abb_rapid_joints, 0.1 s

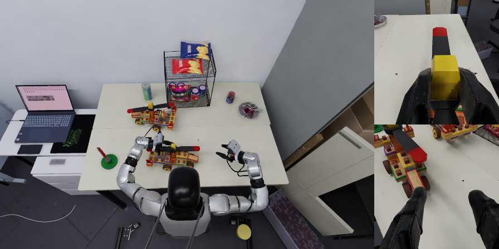R joints -12 -71 -23 -16 52 48 58, 282 -190 214, 50 73 -46, 82 -57 0, 41. L joints -55 58 -34 14 -53 13 -73, 310 63 194, 0 -96 -27, -100 -1 1, 25. Camera -157 8 1169, 53 -2 -85, -1 -100 2
T_ROB_R: MoveAbsJ [-12.3,-71.5,-23.1,-16.3,52.0,47.6,58.2], vmax, fine, tool0;
T_ROB_R: g_MoveTo 41.2;
T_ROB_L: MoveAbsJ [-54.7,57.5,-33.6,13.6,-52.6,12.8,-73.4], vmax, fine, tool0;
T_ROB_L: g_MoveTo 24.8;

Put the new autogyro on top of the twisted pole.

T_ROB_R: g_MoveTo 42.3;
T_ROB_L: MoveAbsJ [-57.7,59.1,-32.3,12.0,-54.7,16.2,-73.9], vmax, fine, tool0;
T_ROB_L: g_MoveTo 0.0;
